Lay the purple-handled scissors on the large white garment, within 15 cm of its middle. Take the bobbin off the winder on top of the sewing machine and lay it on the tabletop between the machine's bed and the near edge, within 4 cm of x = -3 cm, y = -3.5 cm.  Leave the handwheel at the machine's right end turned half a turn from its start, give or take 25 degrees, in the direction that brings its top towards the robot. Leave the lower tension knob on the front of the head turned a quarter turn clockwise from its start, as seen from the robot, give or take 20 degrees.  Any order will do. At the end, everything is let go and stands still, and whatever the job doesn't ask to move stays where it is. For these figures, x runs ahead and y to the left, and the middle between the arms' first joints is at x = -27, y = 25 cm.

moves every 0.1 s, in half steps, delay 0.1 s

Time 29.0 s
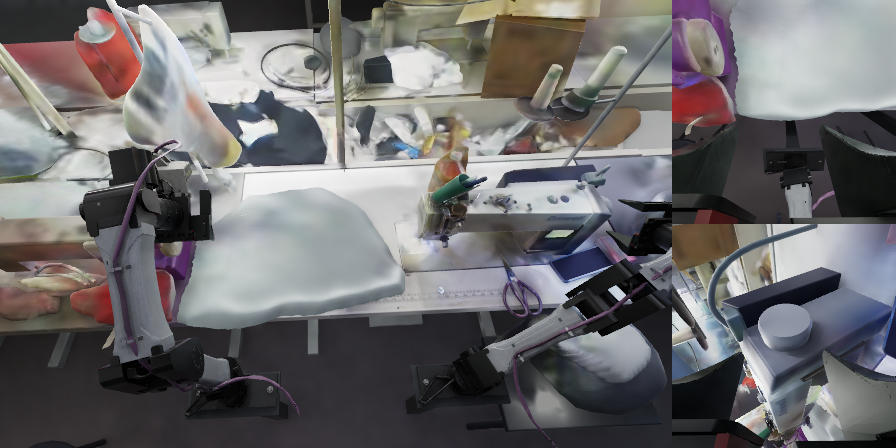C557 R678685375499551586500586449086 L419657345499587549600500503087

hold
hold
hold
hold
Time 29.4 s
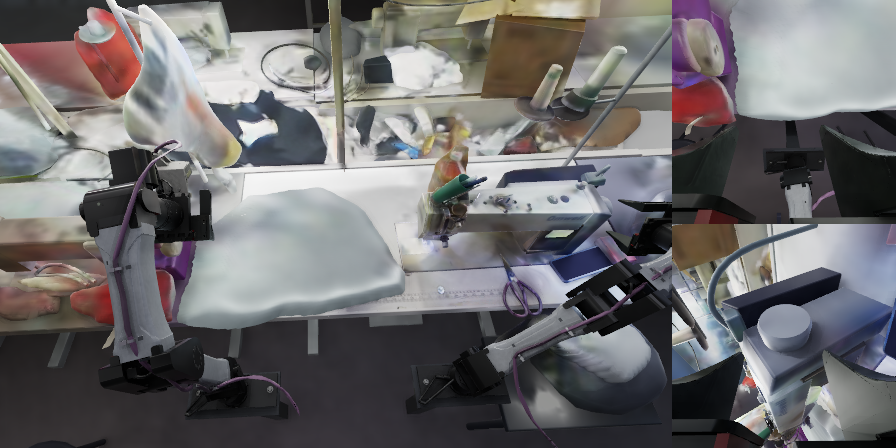C557 R679685375498551586500586449086 L419657345499587549600500503087

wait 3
R502516520
R504532543498500499500
R499540554
R494542556494502504500
R498532542494504504500
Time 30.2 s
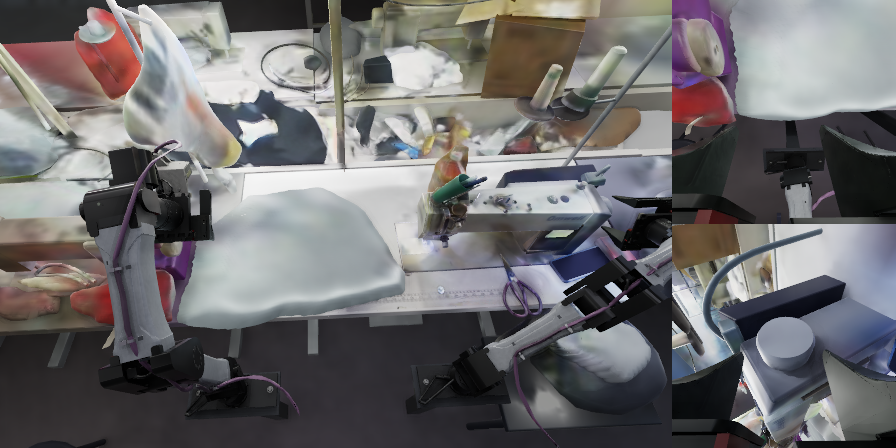C557 R679689381498550587503587450086 L419657345499587549600500503087

R502522531495504502500
R506514518496504500500
R506508507
R506506502498504499468
